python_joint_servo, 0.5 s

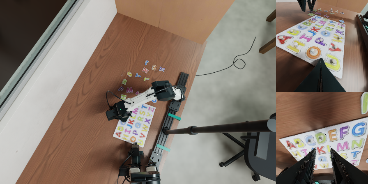R joints 42 121 91 -59 -1 52, 298 19 68, 2 2 -100, -16 -99 -2, 37. L joints 26 94 9 -12 62 89, 155 165 19, 34 -81 -47, -89 -44 13, 0. Camera 166 119 1115, 11 -27 -96, -92 -39 0
right.servo_j([0.739, 2.108, 1.596, -1.031, -0.017, 0.906])
right.gripper.move(0.037)
left.servo_j([0.448, 1.638, 0.150, -0.207, 1.079, 1.551])
left.gripper.move(0.000)

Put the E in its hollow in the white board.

right.servo_j([0.564, 1.851, 1.316, -0.952, -0.007, 0.546])
left.servo_j([0.446, 1.641, 0.149, -0.202, 0.956, 1.538])
